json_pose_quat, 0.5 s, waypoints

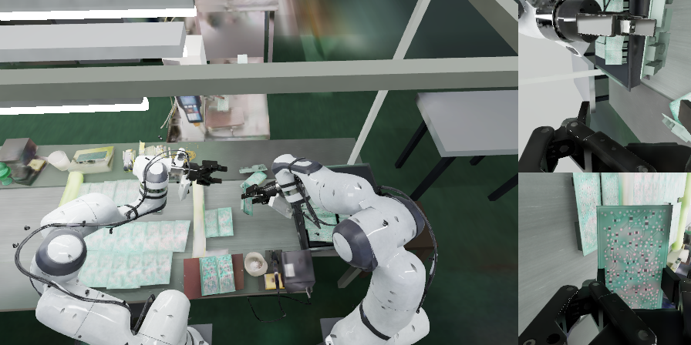R 526 57 159, 6 80 -59, 0 59 80, 57. L 595 149 241, 4 -94 -33, 0 33 -94, 88. Camera -88 40 1250, 57 -3 -82, -4 -100 0
{"right": {"position": [0.526, 0.057, 0.159], "rotation": [0.026, 0.010, 0.892, 0.451], "gripper": 0.057}, "left": {"position": [0.595, 0.149, 0.241], "rotation": [0.018, -0.012, 0.817, -0.577], "gripper": 0.088}}

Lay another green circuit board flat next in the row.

{"right": {"position": [0.508, 0.073, 0.095], "rotation": [0.010, -0.020, 0.986, 0.163], "gripper": 0.016}, "left": {"position": [0.594, 0.149, 0.239], "rotation": [0.016, -0.011, 0.816, -0.577]}}
